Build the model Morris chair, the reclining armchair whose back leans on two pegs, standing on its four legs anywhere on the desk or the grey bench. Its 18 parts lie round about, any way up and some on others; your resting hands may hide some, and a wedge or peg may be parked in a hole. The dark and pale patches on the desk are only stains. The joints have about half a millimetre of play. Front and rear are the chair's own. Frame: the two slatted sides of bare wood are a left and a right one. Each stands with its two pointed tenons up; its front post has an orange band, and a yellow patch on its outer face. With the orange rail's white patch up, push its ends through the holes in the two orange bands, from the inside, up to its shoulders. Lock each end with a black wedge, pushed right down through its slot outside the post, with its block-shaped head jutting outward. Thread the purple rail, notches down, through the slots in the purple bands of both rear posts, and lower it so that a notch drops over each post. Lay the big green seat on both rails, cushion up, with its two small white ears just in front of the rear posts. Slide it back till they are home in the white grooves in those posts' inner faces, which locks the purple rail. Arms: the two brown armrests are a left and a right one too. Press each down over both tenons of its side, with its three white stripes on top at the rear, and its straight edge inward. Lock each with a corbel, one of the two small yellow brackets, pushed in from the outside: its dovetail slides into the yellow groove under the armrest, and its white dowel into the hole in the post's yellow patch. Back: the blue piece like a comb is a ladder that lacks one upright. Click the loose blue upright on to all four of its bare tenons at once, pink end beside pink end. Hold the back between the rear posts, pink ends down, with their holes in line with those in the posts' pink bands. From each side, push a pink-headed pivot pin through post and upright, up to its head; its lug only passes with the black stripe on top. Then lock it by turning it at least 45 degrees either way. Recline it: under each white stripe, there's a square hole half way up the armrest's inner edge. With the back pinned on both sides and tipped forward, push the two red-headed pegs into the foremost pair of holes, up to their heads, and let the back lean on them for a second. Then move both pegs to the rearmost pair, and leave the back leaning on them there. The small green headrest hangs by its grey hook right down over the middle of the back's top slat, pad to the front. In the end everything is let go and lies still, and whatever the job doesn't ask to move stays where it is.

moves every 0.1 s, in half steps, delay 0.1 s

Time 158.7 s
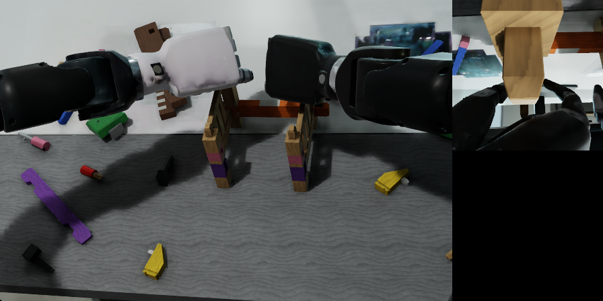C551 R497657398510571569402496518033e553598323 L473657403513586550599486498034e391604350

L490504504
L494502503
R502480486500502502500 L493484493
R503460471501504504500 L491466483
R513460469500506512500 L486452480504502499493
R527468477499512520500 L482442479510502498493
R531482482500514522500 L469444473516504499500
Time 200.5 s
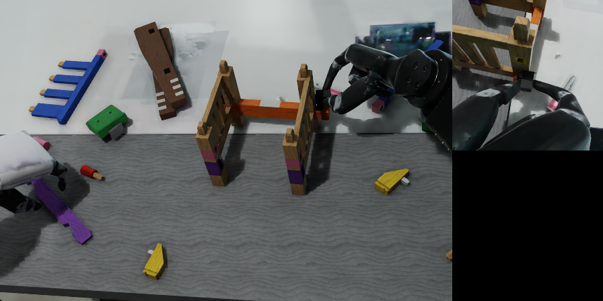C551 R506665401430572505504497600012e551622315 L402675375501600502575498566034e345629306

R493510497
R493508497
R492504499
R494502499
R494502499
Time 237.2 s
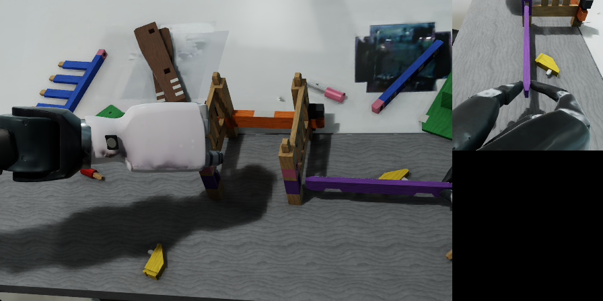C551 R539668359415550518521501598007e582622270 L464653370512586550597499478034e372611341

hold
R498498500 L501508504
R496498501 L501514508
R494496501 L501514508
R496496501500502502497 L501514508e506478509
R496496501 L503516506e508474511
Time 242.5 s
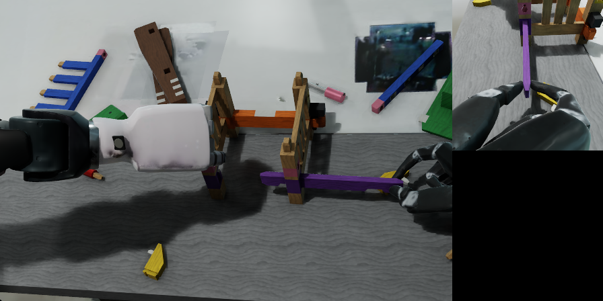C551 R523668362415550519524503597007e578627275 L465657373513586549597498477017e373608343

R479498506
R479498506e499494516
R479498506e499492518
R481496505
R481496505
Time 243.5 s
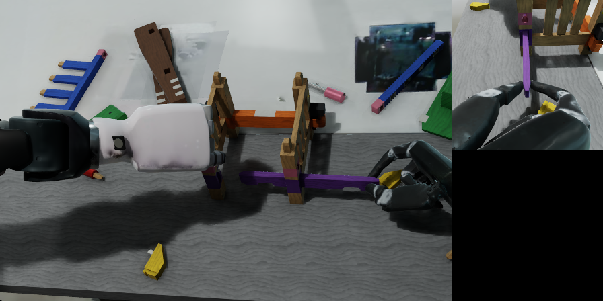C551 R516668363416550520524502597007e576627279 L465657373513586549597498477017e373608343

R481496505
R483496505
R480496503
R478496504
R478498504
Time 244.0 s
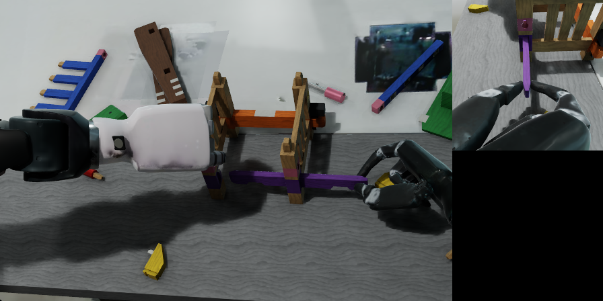C551 R513668364416551519524502597007e575627282 L465657373513586549597498477017e373608343

R485496505e499490516
R490496504e500486514
R496496503
R498496500
hold
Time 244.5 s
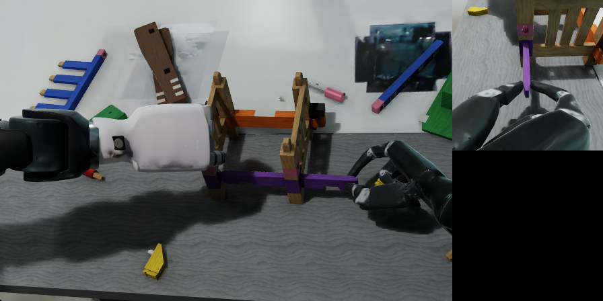C551 R510668365416550519523502597007e575626284 L465657373513586549597498477017e373608343

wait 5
R498498500
R496498501
R496498503
R494498503
R492500501e500488514
R492502501e501486516
R488500502500500498497
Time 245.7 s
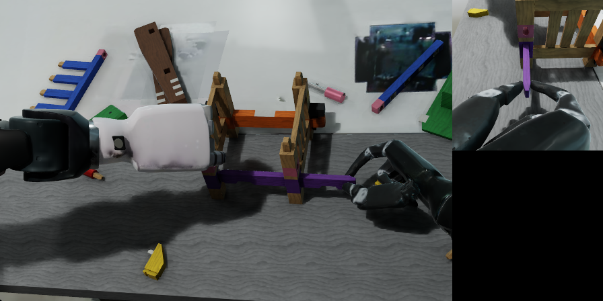C551 R509668365415550519523502597007e575625285 L465657373513586549597498477017e373608343

R486498502
R486498500
R484498503
R483500505e495490521
R485500505e496486523
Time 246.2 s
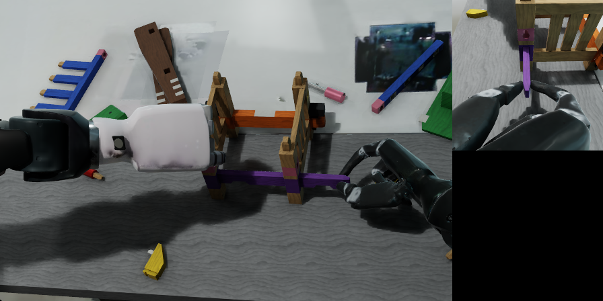C551 R507668365416551520524502597007e574624287 L465657373513586549597498477017e373608343

R485500507
R485502509
R487504506
R489504504
R488504500e494492515
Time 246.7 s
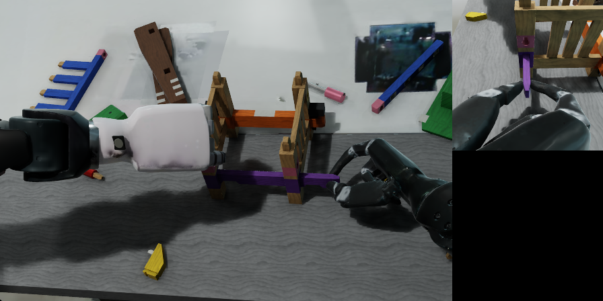C551 R504668366416550519523502597007e573623291 L465657373513586549597498478017e373608343

R484504499e495492517
R484500501
R482498503
R482496503
R481498505
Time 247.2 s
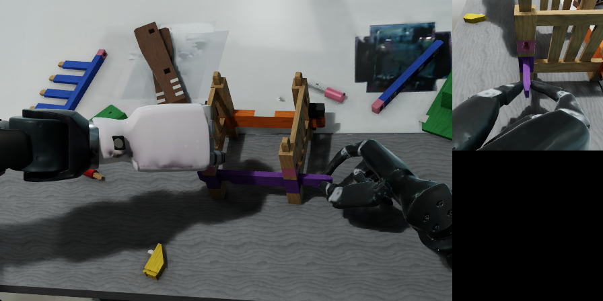C551 R502668366416551520524502597007e572622293 L465657373513586549597498478017e373608343

R481502507e490490524
R487502506e492486524
R493498505
R496498503
hold
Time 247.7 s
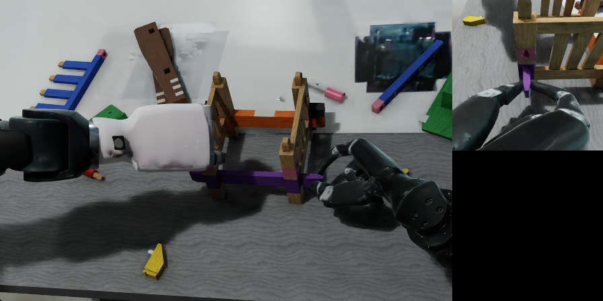C551 R499668367416551519523502597007e571620296 L465657373513586549597498478017e373608343

hold
R496500501
R495500497498502500497
R496502499
R496502501500498498497
R496504501e496488515
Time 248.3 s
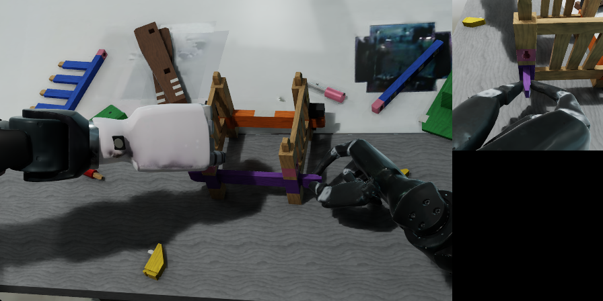C551 R499668367416550519524503597007e571620297 L465657373513586549597498478017e373608343

R496504501500498500497e496488515
R496502501
R496500499
R496500499
hold
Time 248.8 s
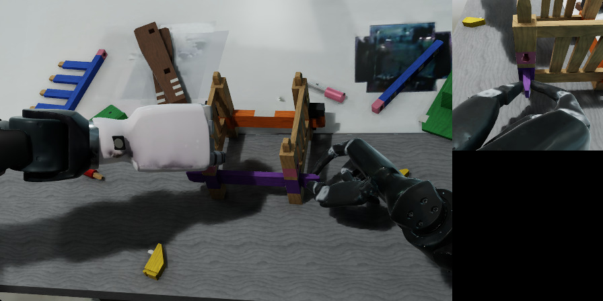C551 R498668367416550519523503597007e570619299 L465657373513586549597498477017e373608343

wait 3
R502502500500502498497
R506500499499504496497
R504506497
R502512498498500500497
R504512499
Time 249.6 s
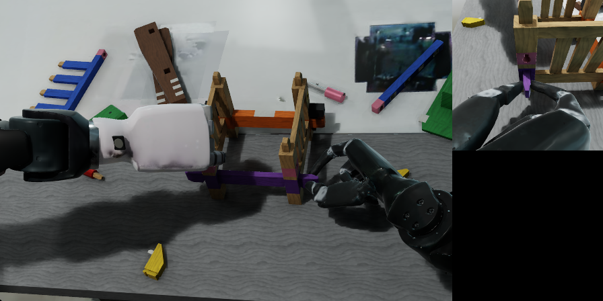C551 R498668367416551520524502597007e570619299 L465657373513586549597498477017e373608343

R502512500e497494509
R502514500e495494509
R502514498
R500500500500500500497
R500500500
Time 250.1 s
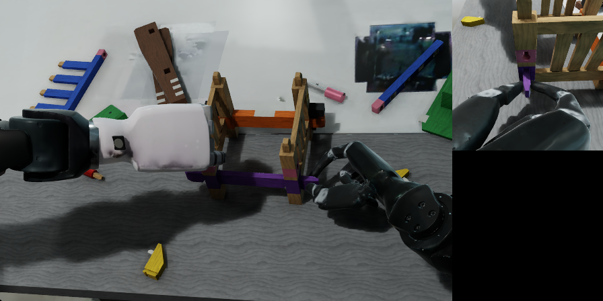C551 R498669367416550519524503597007e570618300 L465657373513586549597498477017e373608343

hold
R502504502
R506504499
R508504497
R508504497
R510504496
R506504499499500496497
R502502500501500492497
R504508497499500492497
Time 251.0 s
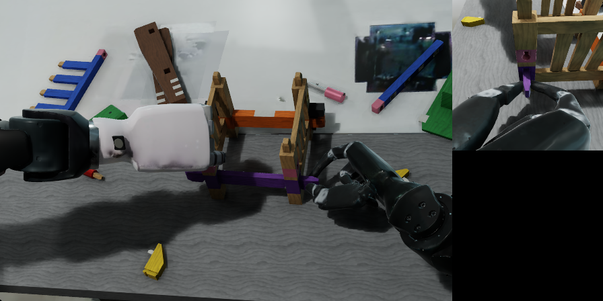C551 R498669367416551519524503597007e570618300 L465657373513586549597498477017e373608343

R504512497
R506516497
R505516495
R505514495e499494506
R504512497e499494506
R504512497
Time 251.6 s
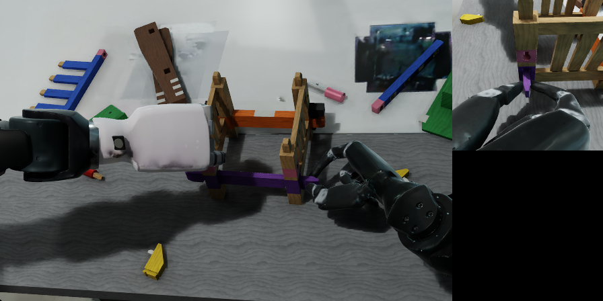C551 R498669367417552520524501597007e570617301 L465657373513586549597498477017e373608343

R504510497
R503510495
R504508497
R504506497
R502506498
R502504498
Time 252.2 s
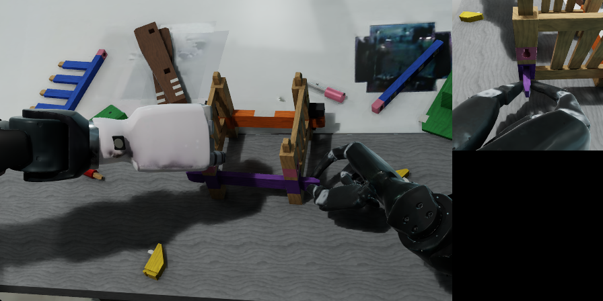C551 R498670367417553520524501597007e569617301 L465657373513586549597498477017e373608343

hold
R501500506 L503498506
R502498514 L506498509
R502498514 L506498509
R502496514500498500497 L506498509
R503496516 L506498511500498500490
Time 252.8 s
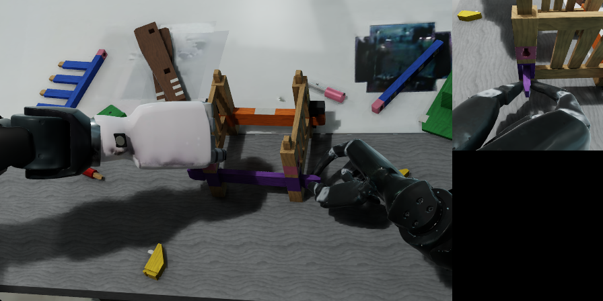C551 R498670368417553519523502597007e569616302 L465657374513586550597498478017e374608344

R503496516 L506498511e512482510
R503496516 L506498511e512480510
R503496516 L504500511
R500496512502500502522 L504498510
R499496508502500502522 L503500504
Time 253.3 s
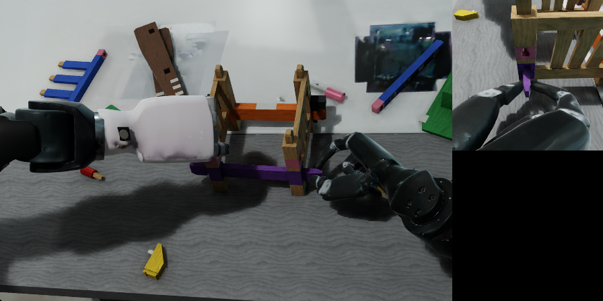C551 R499670371417553518522502597008e568616303 L466657376513586550598498478017e375606345

R499494506502500502512
R497490505
R499492504
R499492504
R498492502
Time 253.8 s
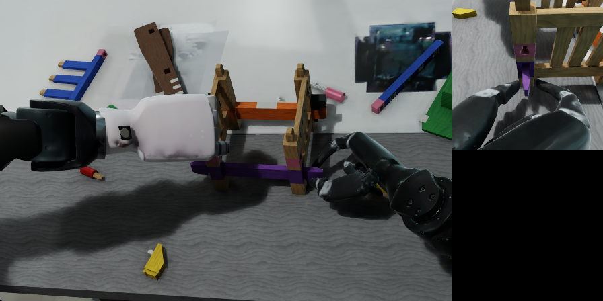C551 R499671371418554518522502597018e568616303 L466657376513586550598498478017e376605345

R498494502
R498496502
hold
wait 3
L500500500500500500523
L500500500500500500523
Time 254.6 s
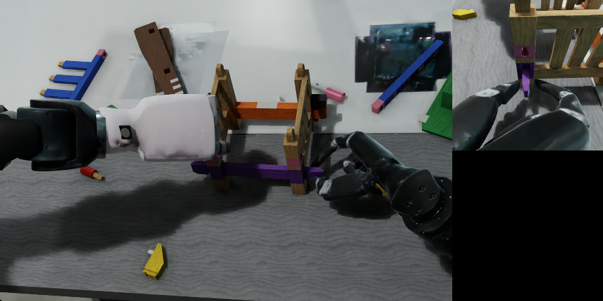C551 R499670371417553518522502597019e568616303 L466657376513586549598498478017e376605345

L500500500500500500513
hold
hold
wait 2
R521484494500500500540 L495480495
R541470489500500500540 L492460489502498500500
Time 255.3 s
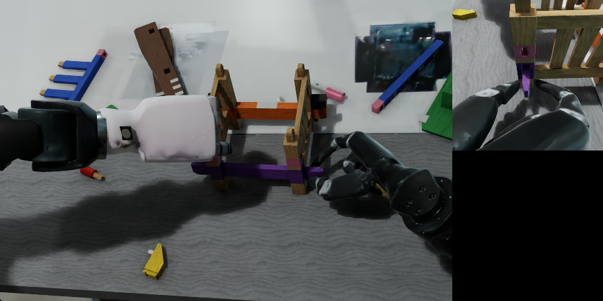C551 R499670371417553517522502598029e569616303 L466657376512586549598498478029e376605345

R539478493500500498540 L490442502504496499520
R527488503500502498532 L488434512504496499520
R511494502500502500518 L485430531508492501511
R502496502500502500507 L483432543508490501505e492442503
L486442539506492501500e496446503
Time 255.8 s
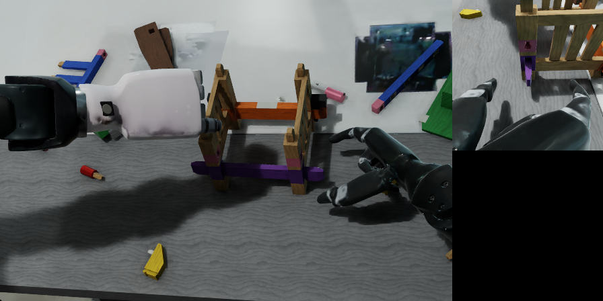C551 R504667369417553517522503598083e572613301 L464645378510586550598499483046e373598345

L481456554510488500500
L477468565512486500500
L476478561510486500500
L478498559510486500500
L478516563510484500500
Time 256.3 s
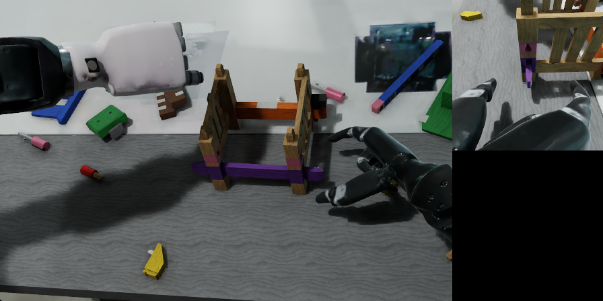C551 R504667370417553517522503598083e572612301 L459637390504582557600500493047e373591346

L478524559506484501500
L479532554504486501500
L478530561508486501500
L477528557508486501500
L475530555506486501500
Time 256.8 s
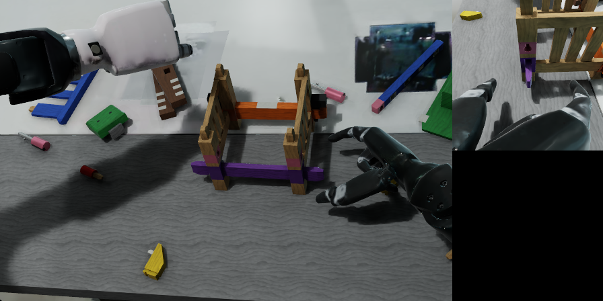C551 R504667370417553517522503598083e572612301 L453641406496578563600500507047e375595346

L476532561506484501500
L477530557507484503500
L482542548507488503500
L483554545506490501500
L484558539504490501500
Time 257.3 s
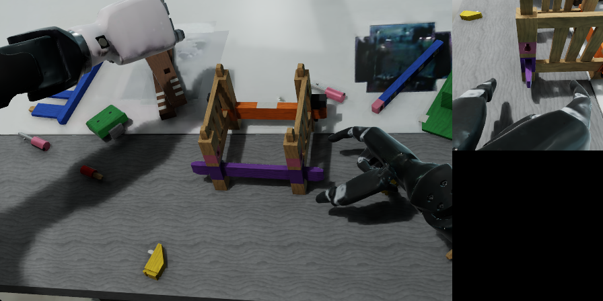C551 R504667370417553517522503598083e572612301 L447647420488574567598499519047e380600348

L485566531502490502500
L490568526502492502500
L491568520502494502500
L492560514
L494550511500496502500
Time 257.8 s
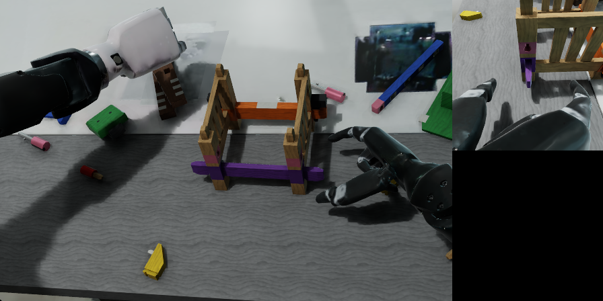C551 R504667370417553517522503598083e572612301 L444661428483572568597499526047e387610348

L496540511
L499532506
L500520502
L498518502502498502500
L498518502
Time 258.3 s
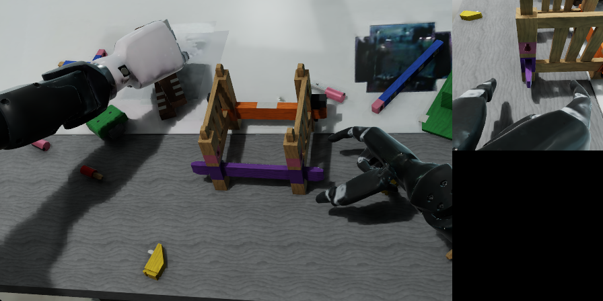C551 R504667370417553517522503598083e572612301 L443667431481571568596499528047e391615347

L498522502
L498520502
L498520502
L500518500
L500514498
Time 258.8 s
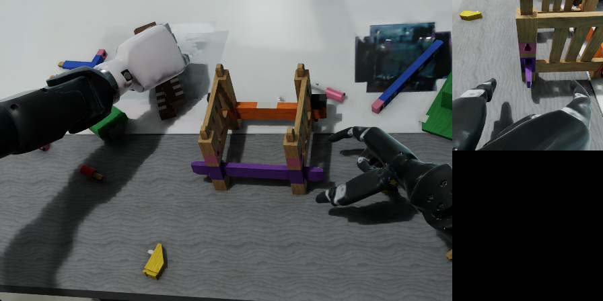C551 R504667370417553517522503598084e572612301 L442671432481570568596498529047e394617347

L500508498
L500506498
L500504498
L502504498
L502504498
L500504498
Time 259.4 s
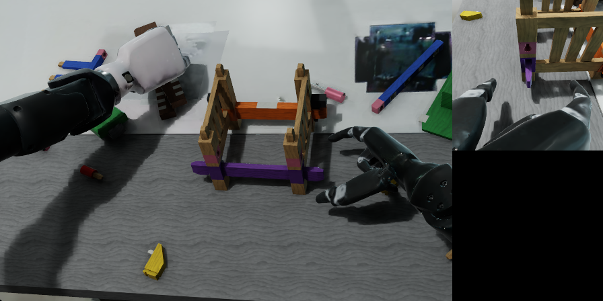C551 R504667370417553517522503598084e572612301 L442671432480570568596499529047e395618347

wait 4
R502494500504496499500e502498498
R502478500511490494500e508490497
R504456499520482488500e515478493
R508436499530474485500e520466488
R511424494535470480500e526458485
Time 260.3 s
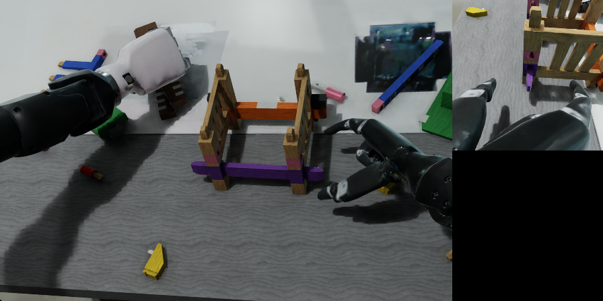C551 R504662369419556515513493599084e574610300 L442672432480570568596499529047e395618347

R516420489538468473500e527450481
R518420485541466469500e529448477
R521426480541466465500e528448475
R525436480536468463500e526450473
R527446479533472466500e522454474
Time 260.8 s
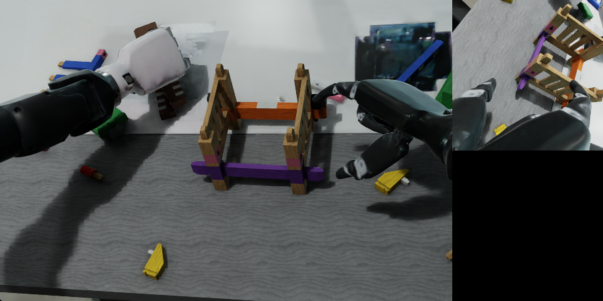C551 R506645365432572513476462589084e579599295 L442672432480570568596499529047e395618347

R528456483529478469500e518460475
R524468486522484474500e515468479
R517480491513490484500e508480486
R508492497505496493500e503490493
hold
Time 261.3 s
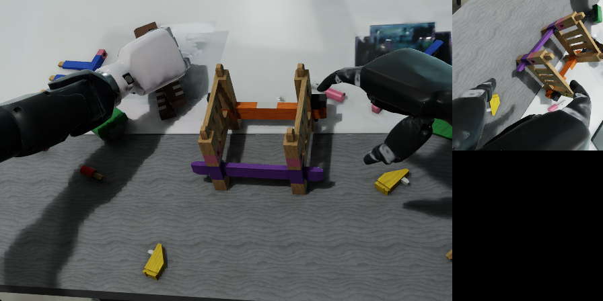C551 R510637362446582518455453576084e583592291 L442672432480570568596499529047e395618347

hold
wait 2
R500500500502498498500e500500500
R500500510505498495500e497506505
R498498525510498490500e492512514
R495498541514500487500e487520520
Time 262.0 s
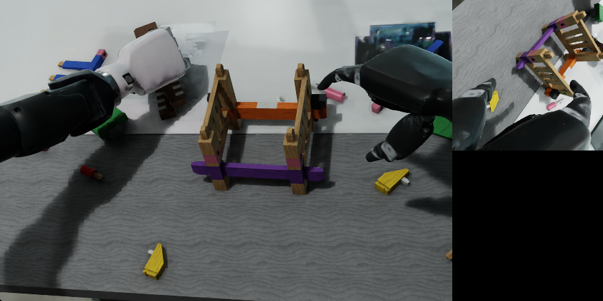C551 R510636362448583520452453574084e582592291 L442672432480570568596499529047e395618347

R491498556518500485500e481528530
R493496568521502480500e477536532
R498490582525508480500e472542535
R501484591525514481500e466546538
R509482598525518481500e460552541
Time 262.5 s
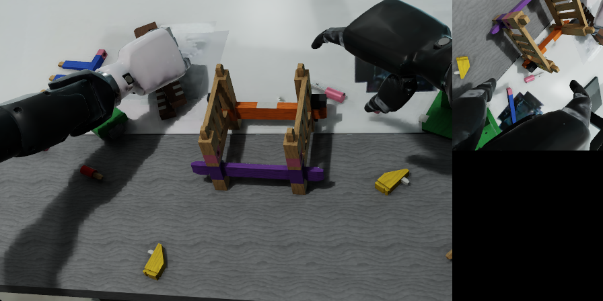C551 R511633379465586538445448565084e578598298 L442672432480570568596499529047e395618347

R516476603525524481500e456556542
R528474603522532486500e450558541
R537476597519538491500e446560538
R552484589515544493500e441562536
R562496577510548498500e437564533
